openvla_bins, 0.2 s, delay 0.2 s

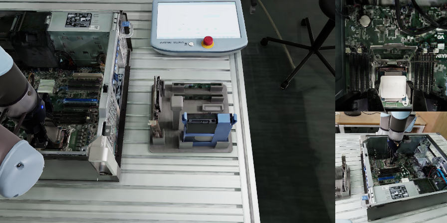R -298 56 734, 0 45 89, 2 -89 45, 44. Camera 734, -1 -46 -89

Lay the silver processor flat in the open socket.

128 129 129 128 128 128 12
